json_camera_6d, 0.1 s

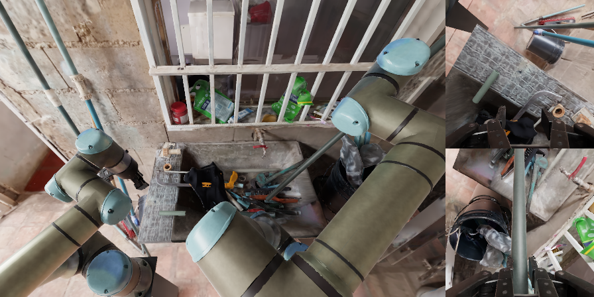R 436 -89 662, 29 27 92, -57 -72 39, 22. L -322 128 797, 8 48 88, -59 -68 43, 50. Camera 1223, 1 -64 -77
{"right": {"position": [0.436, -0.089, 0.662], "rotation": [-0.768, 0.639, 0.051, -0.572, -0.719, 0.395], "gripper": 0.022}, "left": {"position": [-0.322, 0.128, 0.797], "rotation": [-0.801, 0.554, -0.225, -0.592, -0.683, 0.427], "gripper": 0.050}}

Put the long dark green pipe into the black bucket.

{"right": {"position": [0.505, -0.121, 0.643], "rotation": [-0.645, 0.744, 0.174, -0.651, -0.654, 0.385], "gripper": 0.000}, "left": {"position": [-0.301, 0.165, 0.819], "rotation": [-0.910, 0.378, -0.170, -0.409, -0.751, 0.519], "gripper": 0.051}}
